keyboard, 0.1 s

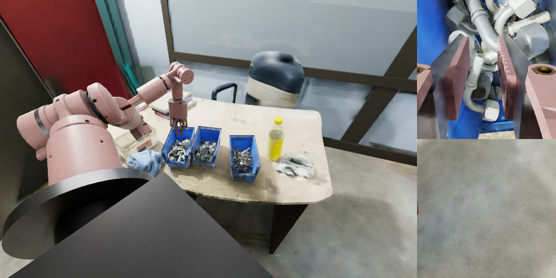R 732 714 38, 52 66 53, 72 -2 -69, 81. L -155 602 711, -7 100 -4, 95 6 -31, 18. Base. Head 44 42. Camera 724, 0 67 74, 100 1 0

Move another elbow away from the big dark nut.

L> a7 f6 s13 i2 e4 j1 x1
